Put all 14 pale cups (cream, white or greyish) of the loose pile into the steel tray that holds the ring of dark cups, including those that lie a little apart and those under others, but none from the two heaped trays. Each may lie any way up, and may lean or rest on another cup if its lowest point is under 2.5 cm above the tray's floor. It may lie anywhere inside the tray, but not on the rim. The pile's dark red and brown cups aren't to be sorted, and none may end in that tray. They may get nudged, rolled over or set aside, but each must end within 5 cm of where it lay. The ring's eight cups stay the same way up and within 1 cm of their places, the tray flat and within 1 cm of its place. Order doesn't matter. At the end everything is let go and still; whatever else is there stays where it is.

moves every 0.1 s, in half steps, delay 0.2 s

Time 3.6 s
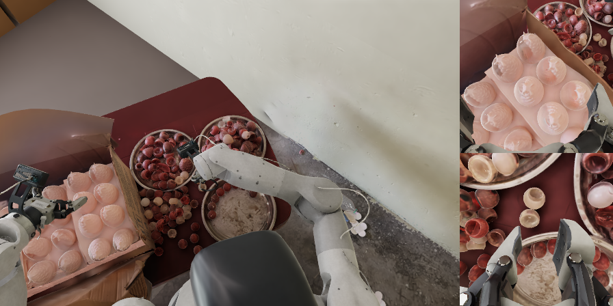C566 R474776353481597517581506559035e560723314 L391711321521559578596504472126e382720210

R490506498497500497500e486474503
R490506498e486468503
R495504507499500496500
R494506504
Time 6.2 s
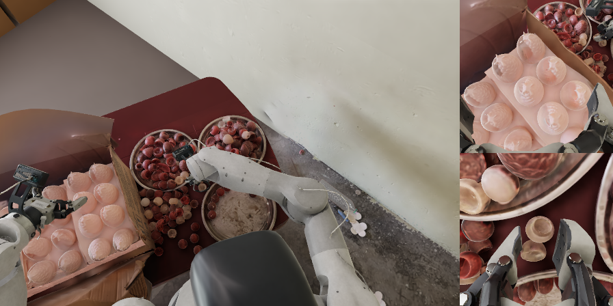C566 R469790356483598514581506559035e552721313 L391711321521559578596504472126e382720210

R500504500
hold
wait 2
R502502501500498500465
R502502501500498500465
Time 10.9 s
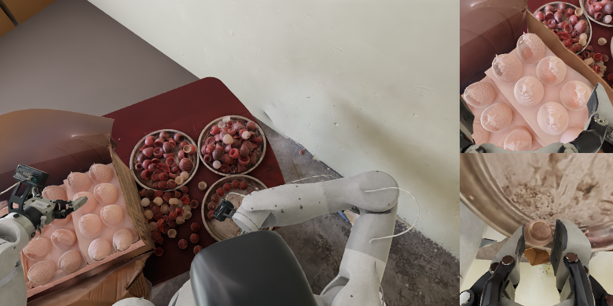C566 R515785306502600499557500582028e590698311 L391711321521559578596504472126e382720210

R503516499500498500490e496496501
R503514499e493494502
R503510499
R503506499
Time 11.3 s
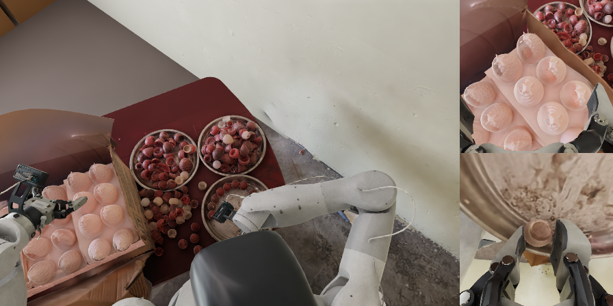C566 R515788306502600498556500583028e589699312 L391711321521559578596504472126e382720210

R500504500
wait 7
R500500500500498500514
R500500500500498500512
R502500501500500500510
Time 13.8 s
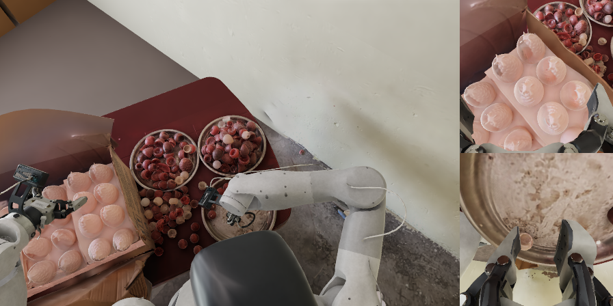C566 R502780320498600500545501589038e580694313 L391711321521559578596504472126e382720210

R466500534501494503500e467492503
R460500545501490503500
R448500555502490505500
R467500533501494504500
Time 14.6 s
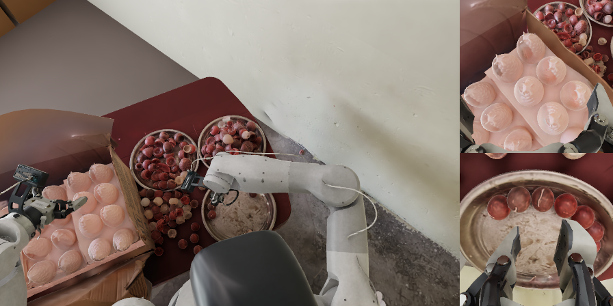C566 R486780336493600501533501594038e565696315 L391711321521559578596504472126e382720210

R471502526501496503500
R474504525501494503500
R473504522501494503500
R478502520e474498497
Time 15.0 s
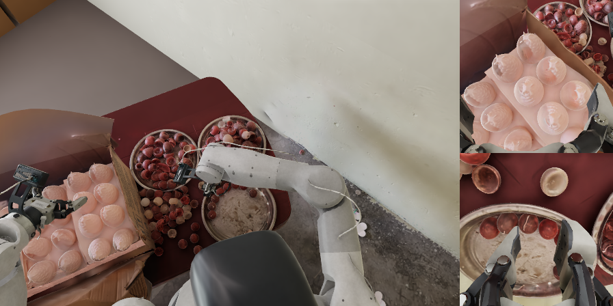C566 R480780343491600502529501596038e558698315 L391711321521559578596504472126e382720210

R484502515499498502500e476494496
R488502515
R491502512499498502500
R489502507
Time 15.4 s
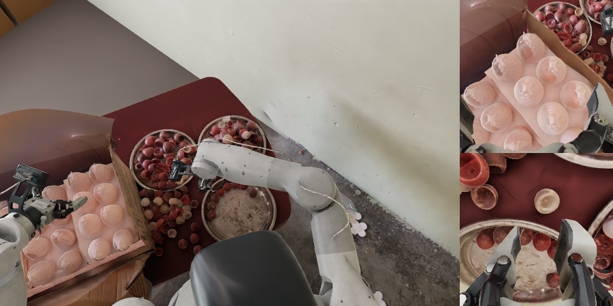C566 R476780347490599502526501597038e553698314 L391711321521559578596504472126e382720210

R489502507
R489502507500498500500
R492502505
R495502502
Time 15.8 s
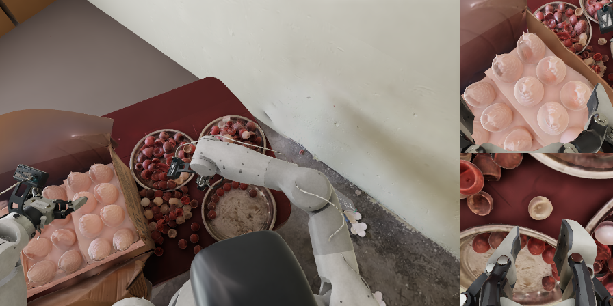C566 R474781349489599502525501597038e551699314 L391711321521559578596504472126e382720210

hold
hold
hold
R498516499
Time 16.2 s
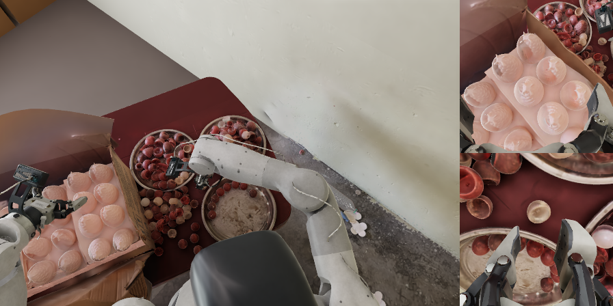C566 R473781350489599502524501597038e549700314 L391711321521559578596504472126e382720210

R496528499499498502500
R496532499
R498526499
R498520499
R496516499
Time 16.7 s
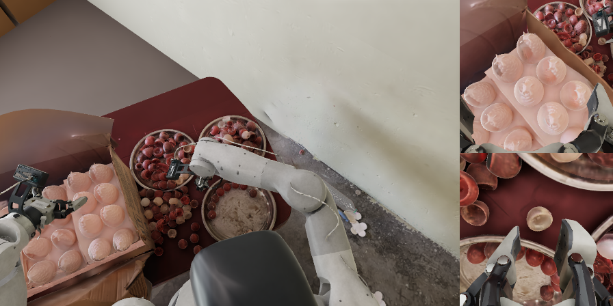C566 R473785350489599501523502597038e548702314 L391711321521559578596504472126e382720210

R496514501
R497512501
R498512499
R498512499
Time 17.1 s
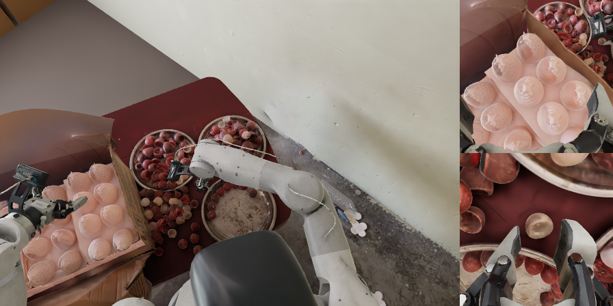C566 R472789350489599501523502597038e548704314 L391711321521559578596504472126e382720210

R496512499
R497506501
hold
hold
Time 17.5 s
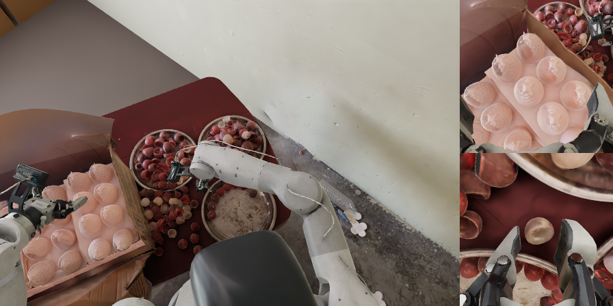C566 R472791350489599501523502597038e547705313 L391711321521559578596504472126e382720210

hold
hold
R498500499502500501462
R498500499502500501462
R501500498500500500472
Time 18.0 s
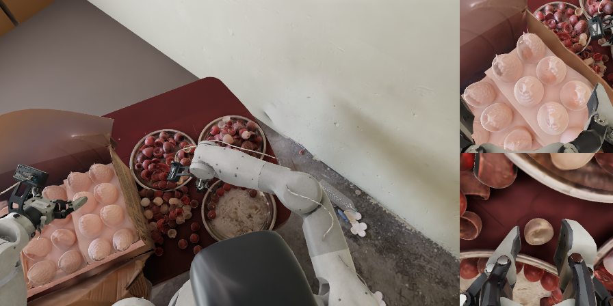C566 R472791350488599501523501597033e547705313 L391711321521559578596504472126e382720210

R502500501500502500472
R502500501500502500472
R506458500
R511416498
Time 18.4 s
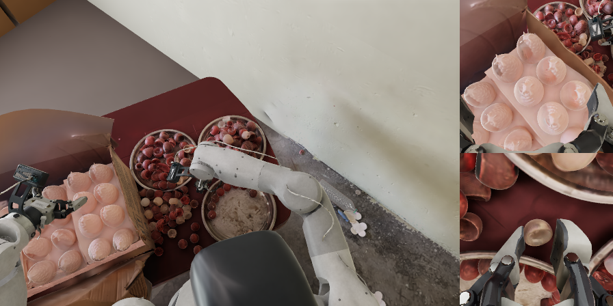C566 R472791350488599502524501597029e547704314 L391711321521559578596504472126e382720210

R504432501
R497474501
R499500496
hold
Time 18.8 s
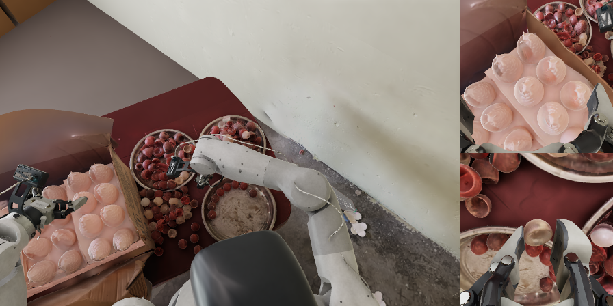C566 R474780350488599502524501597029e551699314 L391711321521559578596504472126e382720210

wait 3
R521490482498498499490
R545482465496498499490
R545480470
R545488465496496499490
R551494459494494498490
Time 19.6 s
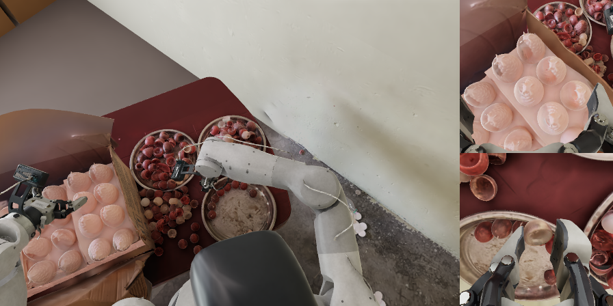C566 R479779346489599500524502597029e557697314 L391711321521559578596504472126e382720210

R553498460494496498490
R556498459496496499490
R559500456494496498490
R556500459
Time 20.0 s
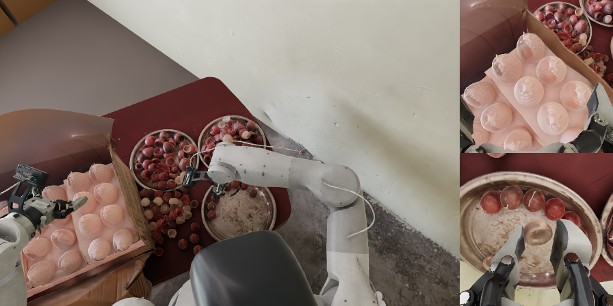C566 R489778338490599496521506598029e568694314 L391711321521559578596504472126e382720210

R553500460496498499490
R556500457494496498490
R555500460494496498490
R556500459494496498490
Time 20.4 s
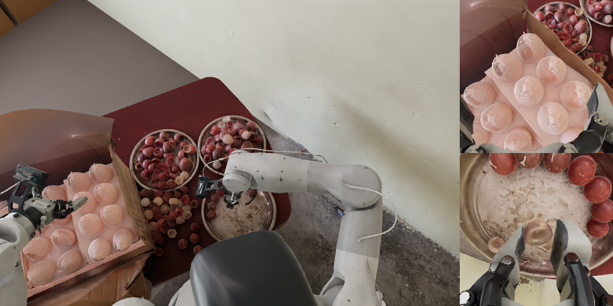C566 R500778329491599493519509598029e579692313 L391711321521559578596504472126e382720210

R559500456496496499490
R556500459497496497490
R556506459495496496490
R553510460494496498490
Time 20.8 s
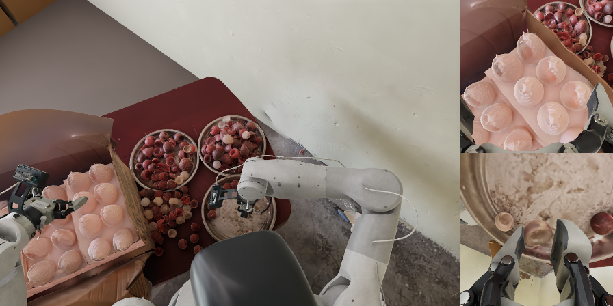C566 R511778321493599489517512598029e589691310 L391711321521559578596504472126e382720210

R550512463
R530508477
R513518488498498499490e503496497
R505528493e492500504
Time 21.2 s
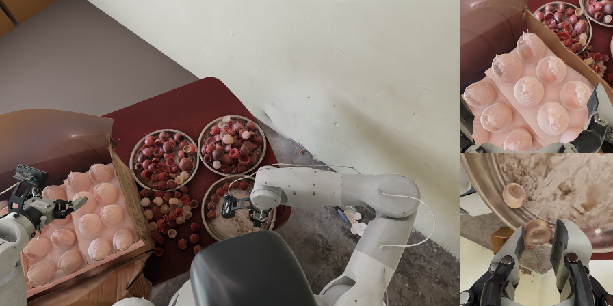C566 R521779313494599485515515598029e598691306 L391711321521559578596504472126e382720210

R505532493
R502526494
R501522492
R501518496
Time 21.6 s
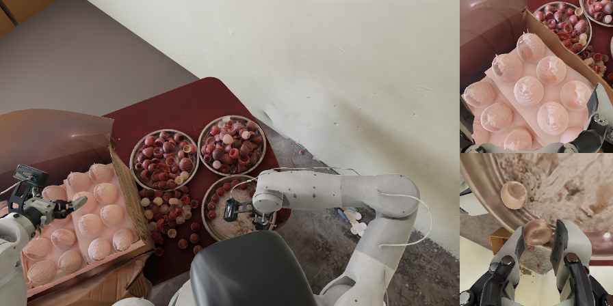C566 R522784312495599485515516598029e598691306 L391711321521559578596504472126e382720210

R501514496
R501514496498500499490
R499514496
R501514498
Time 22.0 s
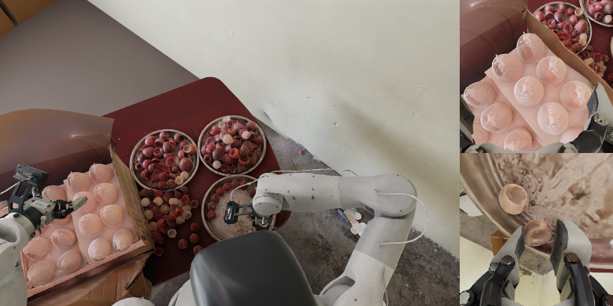C566 R522787311495599484515516598029e597693307 L391711321521559578596504472126e382720210

R500510500
R499506502
hold
hold
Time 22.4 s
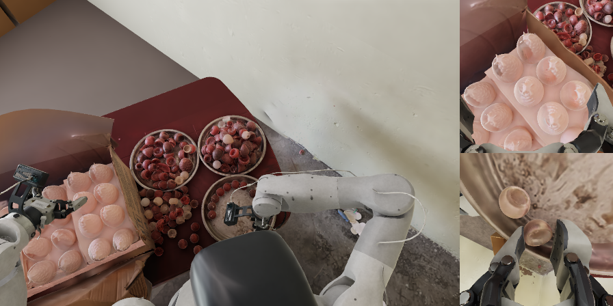C566 R522789310495599484515517597029e597693307 L391711321521559578596504472126e382720210

hold
R501502503500500500514
R502502501500500500506
R500500500500498500505
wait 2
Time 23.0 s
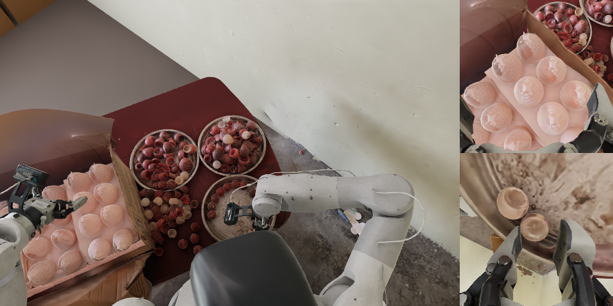C566 R522789310495599484515517597036e597694307 L391711321521559578596504472126e382720210

hold
R490464509502506501500
R480428518503514499500
R452438527504520499500
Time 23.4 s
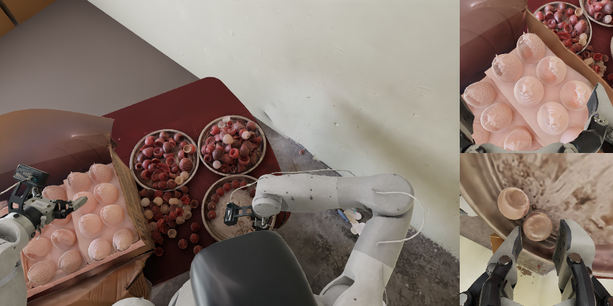C566 R522788310495598483515517597035e596693308 L391711321521559578596504472126e382720210

R433470527506522502500
R433488520504522501500
R432492518504522501500
R427492520504524501500
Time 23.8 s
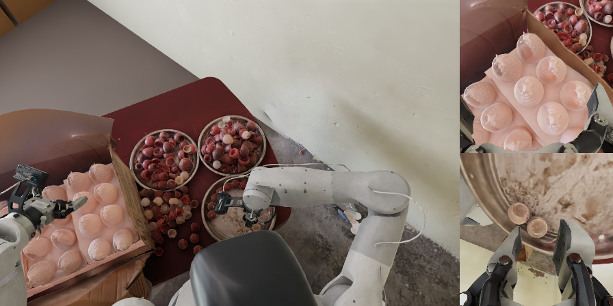C566 R513779315493599487529515594035e591689309 L391711321521559578596504472126e382720210

R430494517504522501500
R429494519504524501500e447520517
R427494518502524501500e443524515
R429494514502522501500
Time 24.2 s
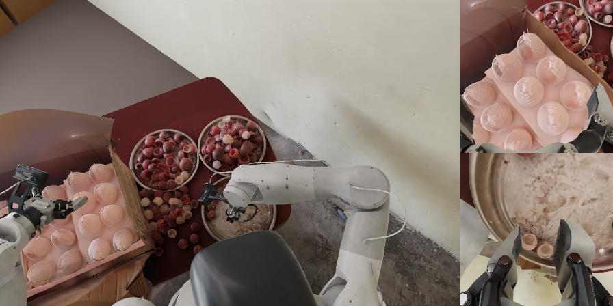C566 R500778319491599491545512589035e580690312 L391711321521559578596504472126e382720210

R431494515502524501500
R428494516504524501500
R430494517504522501500
R430492517502524501500
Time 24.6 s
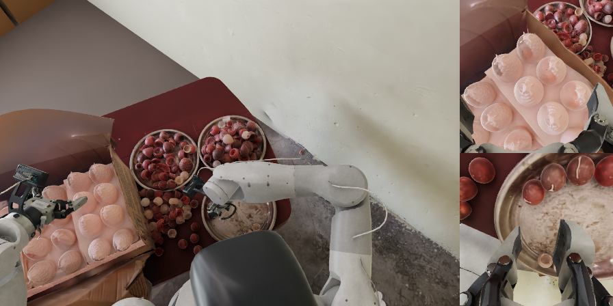C566 R486777322490599495560510580035e568693314 L391711321521559578596504472126e382720210

R427492518502526501500
R430494517504524501500
R430494517504522501500
R430494517504524501500
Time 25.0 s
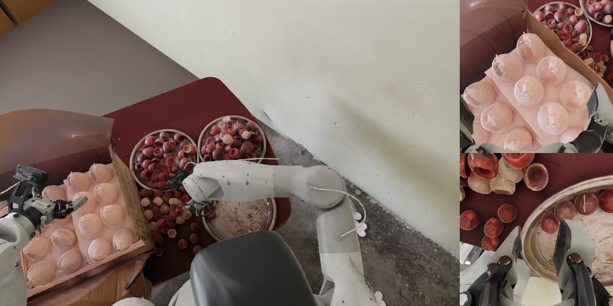C566 R472776326490600499573508568035e555695314 L391711321521559578596504472126e382720210

R434494516502522501500
R457496508500514500500
R468496507500512500500
R468496507502512501500
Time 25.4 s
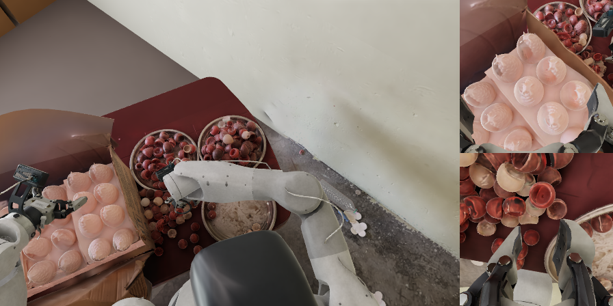C566 R460775330490599503582506557035e543698311 L391711321521559578596504472126e382720210

R466498505501510503500
R471498502499508502500
R478498503500508500500
R482498502500508500500
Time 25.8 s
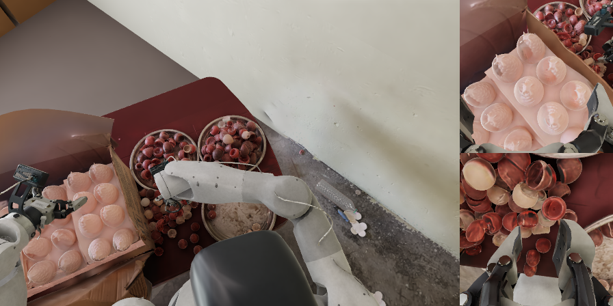C566 R454775331490599505586506551035e537699309 L391711321521559578596504472126e382720210

R487500502
R489500502500504500500
R489500500500504500500
R489500500500504500500
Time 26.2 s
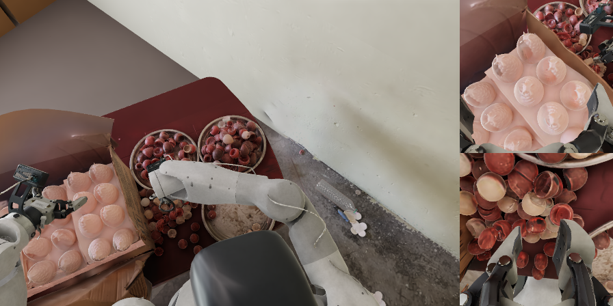C566 R450774332490599506588506547035e533699307 L391711321521559578596504472126e382720210

R491500501498504499500
R494500500
hold
hold
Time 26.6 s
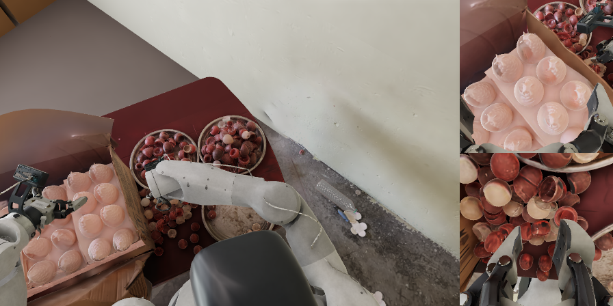C566 R449774333490599507589506545035e530700306 L391711321521559578596504472126e382720210

hold
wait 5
R499516502
R497530503
R497534503
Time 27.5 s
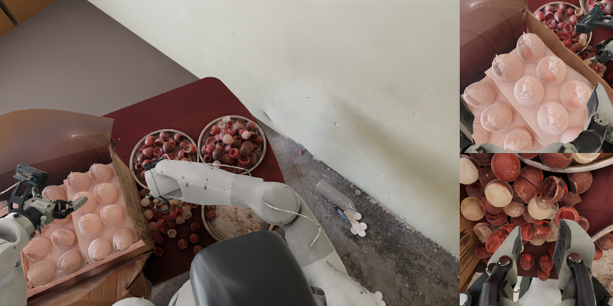C566 R448775332490599506589506545035e530700306 L391711321521559578596504472126e382720210

R496526505
R498520506
R498516506
R499514504
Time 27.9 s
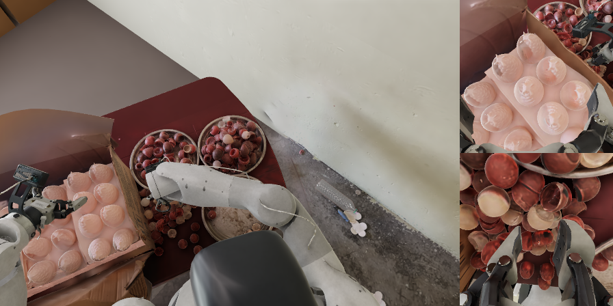C566 R448780333490599505589506545035e528704305 L391711321521559578596504472126e382720210

R499512504
R499512504
R499512504
R499512504
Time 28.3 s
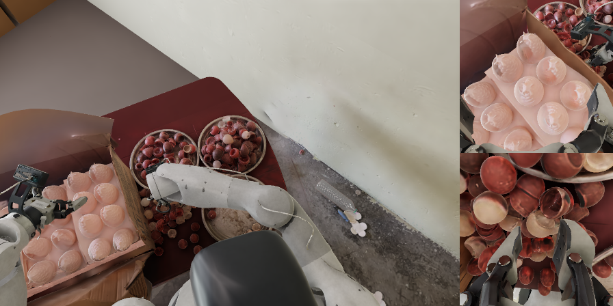C566 R447783333491599505589506545035e528706305 L391711321521559578596504472126e382720210

R501506504
hold
hold
hold
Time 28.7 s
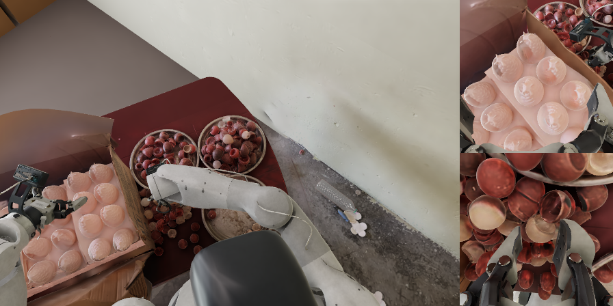C566 R447785333491599505589506545035e527707305 L391711321521559578596504472126e382720210

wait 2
R499500502502500501465
R500500500502500501465
R501500498500500500473
R500500500500500500473
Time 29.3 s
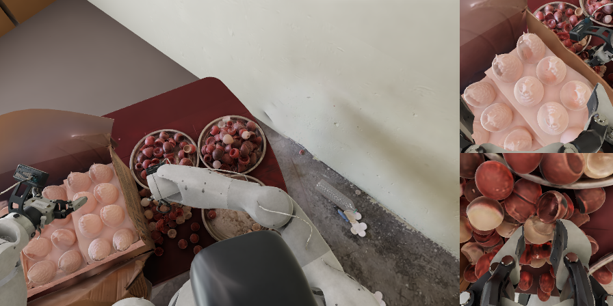C566 R447785334490599507589506545028e527707305 L391711321521559578596504472126e382720210

R500500500500500500473
R504458495
R509416493
R503432497
R500474500
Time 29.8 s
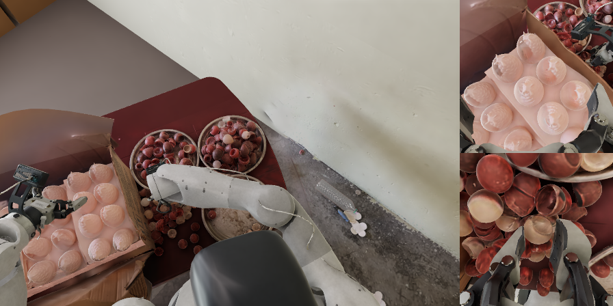C566 R448780333491599506589505545028e528705305 L391711321521559578596504472126e382720210

hold
hold
hold
R525500484499490497490
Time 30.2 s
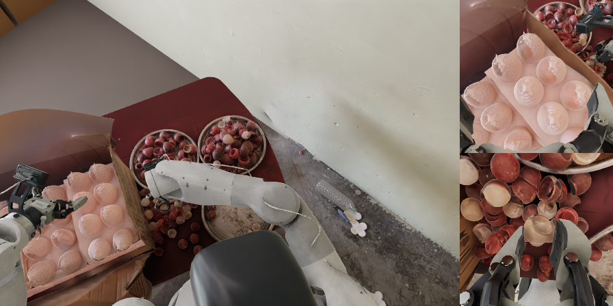C566 R448774333490599507589506545028e531700306 L391711321521559578596504472126e382720210

R552500470497480497490
R564498464497476497490
R541498475501484498490
R539498474501482498490
R552498468499476496490
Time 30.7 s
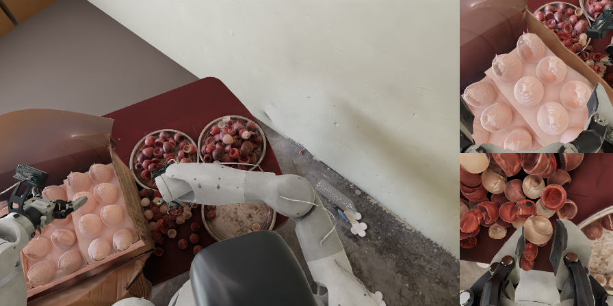C566 R458775328492600504584505555028e540697310 L391711321521559578596504472126e382720210

R566498466499474496490
R542500477501484496490
R545502476501484496490
R556502469499478496490
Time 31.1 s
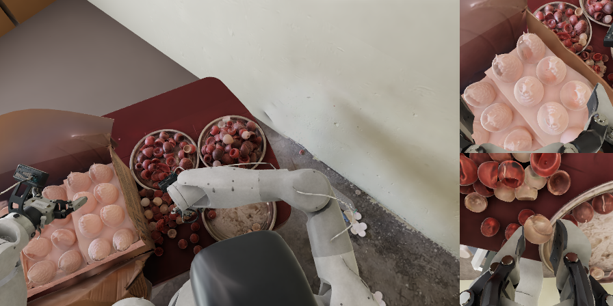C566 R467774322494600502575503566028e549694313 L391711321521559578596504472126e382720210

R568502465499474496490
R544502478499484497490
R544506478499484497490e530478498
R556508476499478496490e539476497
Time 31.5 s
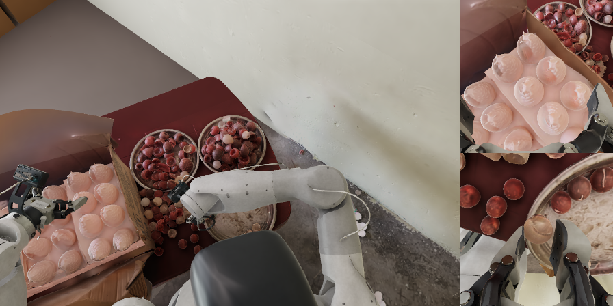C566 R478774316496600501565502576028e558691313 L391711321521559578596504472126e382720210

R570510470500474494490
R545508480499484496490
R545512480499484497490
R556516480499478497490
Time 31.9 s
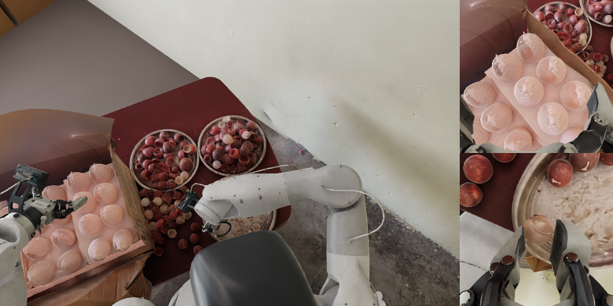C566 R488776311498600500554501584028e565687313 L391711321521559578596504472126e382720210

R564518477499478496490
R547512483499484496490
R528520489499488497490
R519528494501492498490
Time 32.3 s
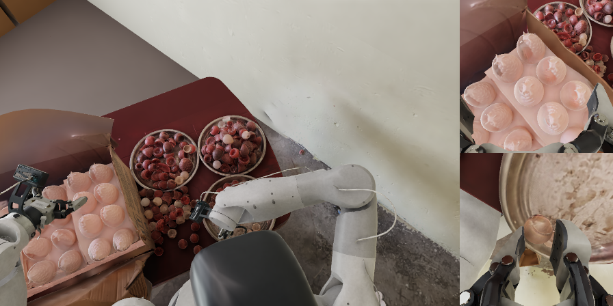C566 R498779307500600499542501591028e572686313 L391711321521559578596504472126e382720210

R515532493501494498490
R513526494498494499490e507522505
R510520495e507520505
R507516494498496499490
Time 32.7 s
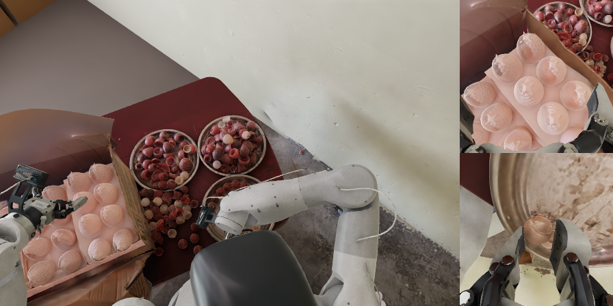C566 R502783306502600500537500593028e573687313 L391711321521559578596504472126e382720210

R504514495
R505514498
R506514496500496500490
R506514496
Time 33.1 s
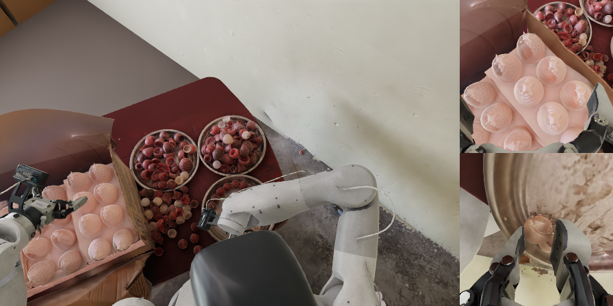C566 R503786305502600499535500594028e574690313 L391711321521559578596504472126e382720210

R505510498
R503506499
hold
hold
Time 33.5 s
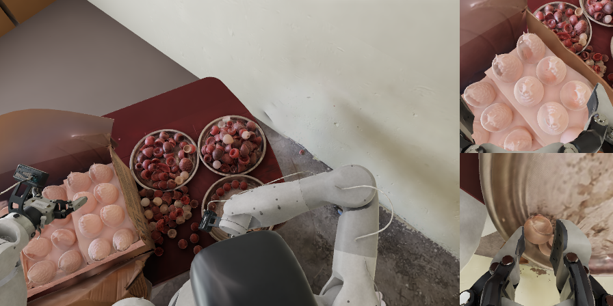C566 R504788304502600499533500594028e575690313 L391711321521559578596504472126e382720210

hold
R500502500500498500514
R500502500500498500507
R500502500500500500506
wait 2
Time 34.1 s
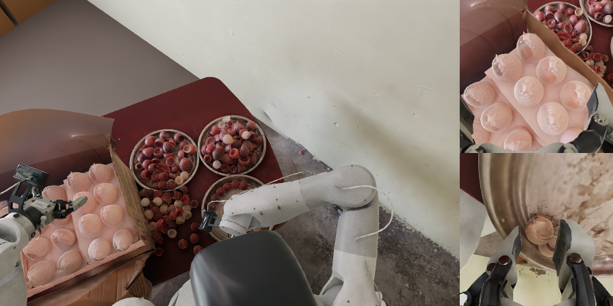C566 R504788304502600499533500595035e575691313 L391711321521559578596504472126e382720210

hold
R482466508501506503500
R463430514501512504500
R439440527503518510500
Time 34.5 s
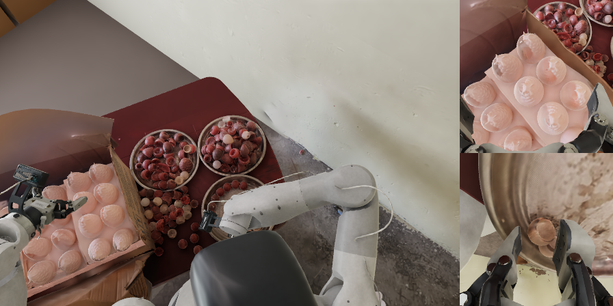C566 R504788304502600498533501594035e574690313 L391711321521559578596504472126e382720210

R429472531503520510500
R428490527501522509500
R453494517500514506500e480524508
R453494517499514508500e480528508
